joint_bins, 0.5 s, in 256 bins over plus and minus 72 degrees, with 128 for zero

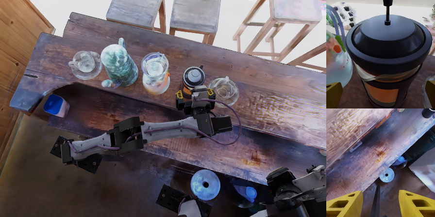R joints -47 76 98 -83 -5 -11, 201 -430 466, 40 -29 -87, -56 -83 2, 40. L joints -56 148 129 -64 -70 -82, 412 -98 257, 80 49 -34, 51 -86 -1, 94. Camera 117 -99 1121, 21 9 -97, 40 -91 0

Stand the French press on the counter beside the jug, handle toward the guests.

128 128 128 128 128 128 108 124 105 102 140 143 146 255
